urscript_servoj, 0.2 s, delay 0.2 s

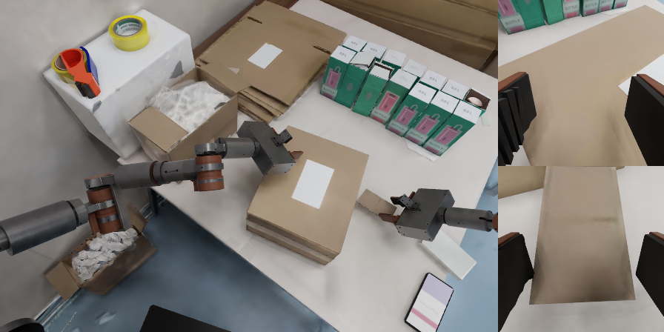R joints -50 22 57 -76 108 73 -59, 579 -460 824, 26 59 -76, 91 -40 -1, 61. L joints -148 -104 146 -72 -14 64 -35, 610 -133 966, 58 -58 -57, -70 -71 1, 52. Camera 133 -151 1678, 47 14 -87, 29 -96 1
servoj([-0.8662, 0.3753, 0.9951, -1.3320, 1.8805, 1.2667, -1.0365]) # right
rq_move(40) # right
servoj([-2.5829, -1.8209, 2.5465, -1.2509, -0.2398, 1.1228, -0.6188]) # left
rq_move(72) # left

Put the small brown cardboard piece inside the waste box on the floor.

servoj([-0.7139, 0.3473, 1.0167, -1.3969, 1.8418, 1.3733, -0.8528]) # right
rq_move(185) # right
servoj([-2.5104, -1.7847, 2.4666, -1.4548, -0.2590, 1.1368, -0.8347]) # left
rq_move(75) # left
